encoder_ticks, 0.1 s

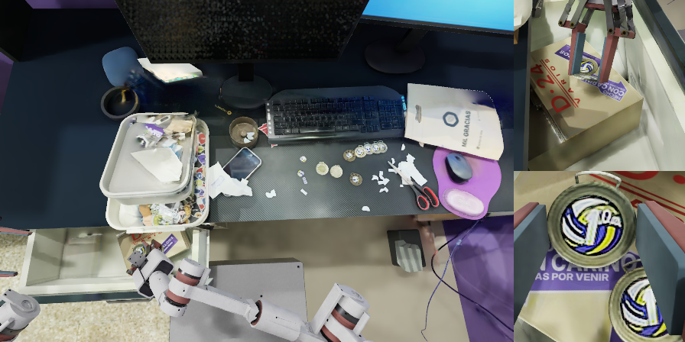R joints 125 -109 -147 -75 20 71 13, 313 264 -52, 28 55 -79, 80 -59 -13, 39. L joints -106 -73 50 -96 -93 145 72, 327 449 118, -16 -91 -39, -98 17 -1, 78. Camera 347 -52 704, 25 -4 -97, -4 -100 3
3469,802,371,1196,2273,2851,2197,39,837,1222,2615,961,984,3700,2865,78

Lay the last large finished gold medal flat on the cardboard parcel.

3469,801,369,1200,2273,2847,2196,37,837,1222,2615,961,984,3700,2865,78
